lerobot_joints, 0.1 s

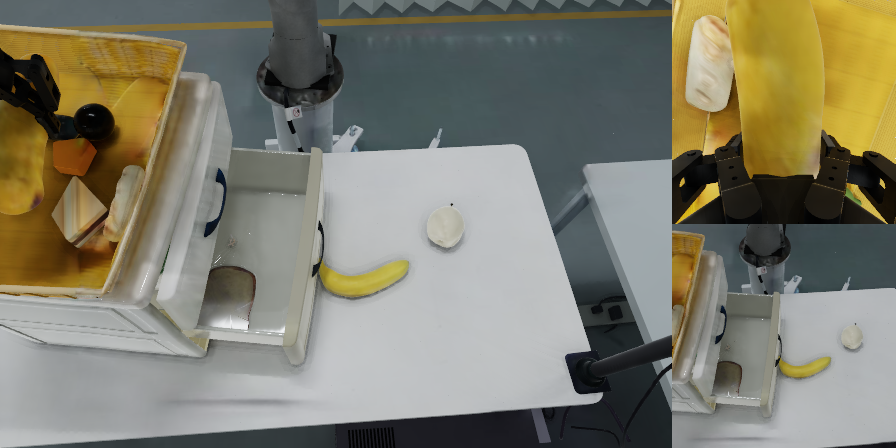R joints -17 12 -4 -82 2 98 -83, 601 -222 452, 6 -1 -100, 29 -96 2, 56. Camera 909 195 865, -47 -5 -88, -11 99 1
{"j1.pos": -17.0, "j2.pos": 12.3, "j3.pos": -4.1, "j4.pos": -81.7, "j5.pos": 1.8, "j6.pos": 97.6, "j7.pos": -83.1, "grip.pos": 66}

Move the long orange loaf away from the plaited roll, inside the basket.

{"j1.pos": -21.3, "j2.pos": 31.9, "j3.pos": -3.7, "j4.pos": -53.3, "j5.pos": 1.9, "j6.pos": 85.3, "j7.pos": -100.8, "grip.pos": 19}
